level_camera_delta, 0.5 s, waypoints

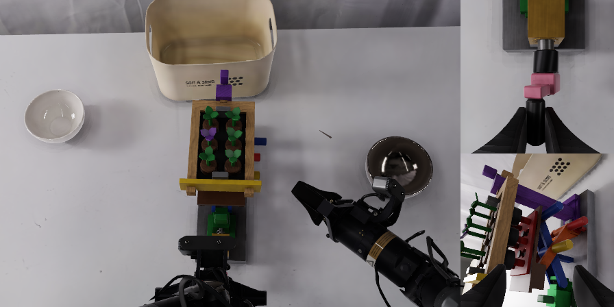R 124 801 332, -66 27 70, 47 88 10, 53. L -28 887 204, 0 94 34, 100 1 -3, 13. Camera 968, 0 89 45, 100 0 0

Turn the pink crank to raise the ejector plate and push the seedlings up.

R499500500500500500501 L515499501500501499487
